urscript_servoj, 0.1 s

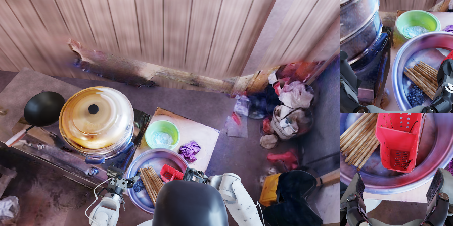R joints -76 -56 64 -116 -44 -37 64, 336 -47 132, 16 71 -68, 97 -25 -3, 103. L joints 128 -78 -93 -136 80 -4 -15, 351 242 208, 95 -16 -28, -17 -99 -3, 120. Camera 65 33 1341, 47 3 -88, 11 -99 2
servoj([-1.3179, -0.9776, 1.1189, -2.0215, -0.7593, -0.6484, 1.1110]) # right
rq_move(37) # right
servoj([2.2298, -1.3622, -1.6248, -2.3732, 1.3889, -0.0628, -0.2623]) # left
rq_move(0) # left

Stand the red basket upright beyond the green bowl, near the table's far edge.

servoj([-1.3093, -1.0165, 1.0897, -1.9893, -0.8093, -0.6486, 1.0945]) # right
rq_move(53) # right
